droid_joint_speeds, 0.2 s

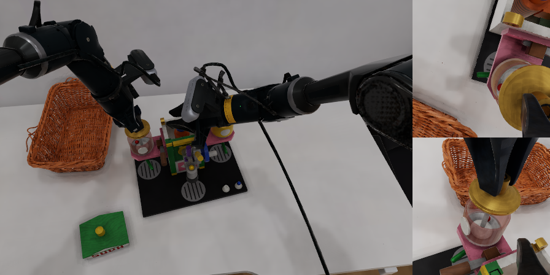R joints 22 127 -74 -75 -41 26, 432 17 209, 32 82 -46, 94 -23 24, 20. L joints -20 124 -100 -13 58 48, 432 102 207, 10 -24 -96, -90 -43 1, 18. Camera 8 -5 695, 60 -7 -80, -11 -99 0

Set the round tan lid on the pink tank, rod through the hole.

[0.00, 0.00, 0.00, 0.00, 0.00, 0.00, 0.80, -0.01, 0.03, 0.06, -0.01, -0.09, 0.01, 1.00]
